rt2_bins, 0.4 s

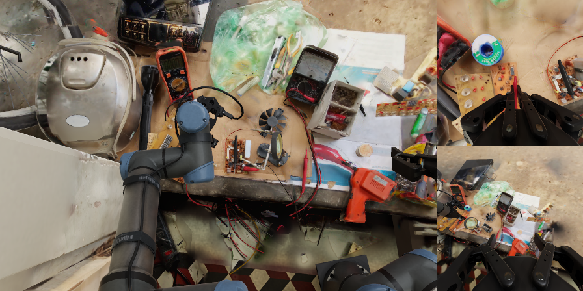R 370 -338 430, 49 -1 -87, -1 -100 1, 88. L 538 97 25, 0 0 -100, -65 -76 1, 9. Camera 352 70 1115, 14 -3 -99, -18 -98 0

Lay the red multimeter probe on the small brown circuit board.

0 128 128 128 128 128 128 2 128 127 145 128 128 129 255
